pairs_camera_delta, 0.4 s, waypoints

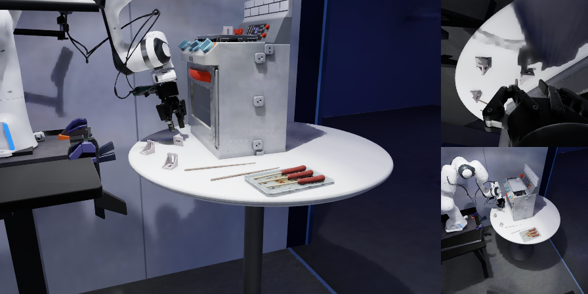R -161 -72 1274, 23 96 13, 50 -23 83, 59. Camera 367, 0 -96 -29

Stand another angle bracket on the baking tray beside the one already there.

position x=-10 y=+0 z=+9 rotation rx=+1.8 ry=-1.4 rz=-0.5 grip=+1
